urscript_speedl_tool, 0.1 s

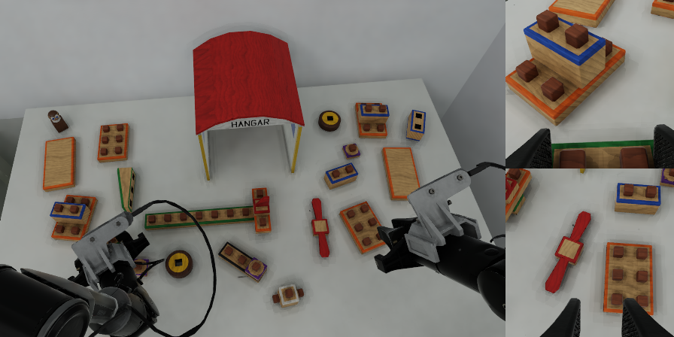R 218 582 229, -28 77 57, 90 0 44, 25. L -287 723 262, -51 50 70, 81 0 59, 56. Camera 772, 0 86 51, 100 0 0

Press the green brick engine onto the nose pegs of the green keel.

speedl(in_tool([0.000, 0.000, 0.000, 0.00, 0.00, 0.00]), a=5) # right
rq_move(182) # right
speedl(in_tool([0.001, -0.005, -0.023, 0.02, -0.02, -0.01]), a=5) # left
rq_move(96) # left
